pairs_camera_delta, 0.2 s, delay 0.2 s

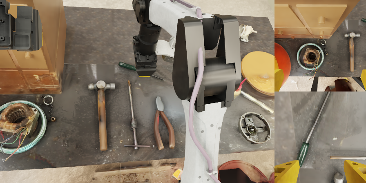R 16 -88 766, -12 47 87, 12 88 -46, 55. L -229 -90 382, -18 1 98, 98 -2 18, 94. Camera 702, 14 -48 -87

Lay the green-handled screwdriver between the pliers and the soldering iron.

R: position x=-25 y=-24 z=+13 rotation rx=-3.2 ry=+7.7 rz=+16.7 grip=+3 | L: position x=+0 y=+0 z=+0
